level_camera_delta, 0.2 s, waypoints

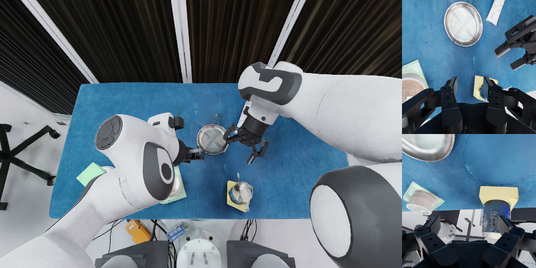R 131 718 219, -40 69 -60, 90 18 -40, 85. L -16 647 190, 45 89 11, 89 -45 3, 40. Camera 845, 1 92 39, 100 -1 0

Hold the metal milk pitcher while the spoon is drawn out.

R517501473486517502500 L536505481512512500501
